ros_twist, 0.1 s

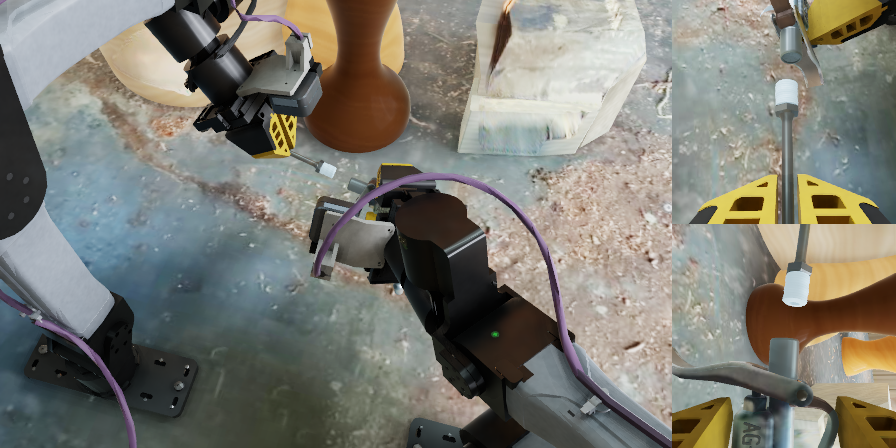R 223 -42 159, 78 50 -38, 48 -8 87, 48. L 251 77 180, -15 -60 -78, -99 12 9, 5. Camera -127 -81 708, 48 12 -87, 25 -97 0

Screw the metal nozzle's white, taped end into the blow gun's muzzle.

right_twist: {linear: {x: 0.000, y: 0.000, z: 0.000}, angular: {x: 0.00, y: 0.00, z: 0.00}}
right_gripper: {position: 0.030}
left_twist: {linear: {x: 0.000, y: 0.000, z: 0.000}, angular: {x: 0.00, y: 0.00, z: 0.00}}
left_gripper: {position: 0.000}
